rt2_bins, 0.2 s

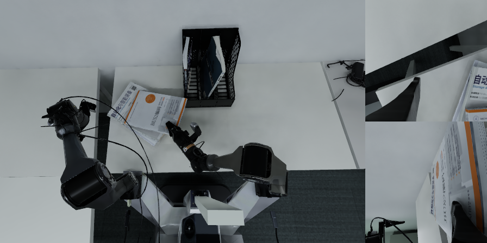R 245 119 119, 79 56 -24, -11 -26 -96, 16. L 243 457 177, 17 21 -96, 95 -31 10, 101. Camera -18 56 901, 34 1 -94, -2 -100 -2

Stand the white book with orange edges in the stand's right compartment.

0 128 128 130 128 128 128 254 128 128 128 128 128 128 0
